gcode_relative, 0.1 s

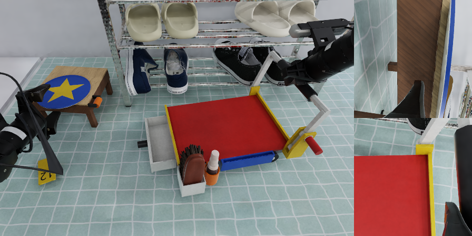R 451 -242 204, 56 10 -82, 17 -98 0, 26. L 462 388 132, 98 -13 -12, 12 -2 99, 80. Camera 6 48 538, 69 0 -72, -1 -100 -1

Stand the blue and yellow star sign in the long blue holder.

T2 G91 G1 X2.3 Y-0.2 Z-0.2 A0.1 B-0.1 C0.0 S78.6
